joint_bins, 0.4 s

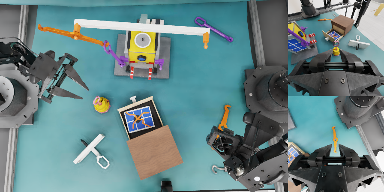R joints 42 4 26 -10 89 163, -142 -267 117, 45 -23 -86, -45 -89 0, 26. L joints 34 -22 68 95 -51 -53, -3 186 125, -42 -76 -50, -87 49 0, 26. Camera -150 0 778, 20 -1 -98, -2 -100 0

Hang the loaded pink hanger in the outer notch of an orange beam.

128 128 128 128 128 128 106 111 141 126 107 140 142 203
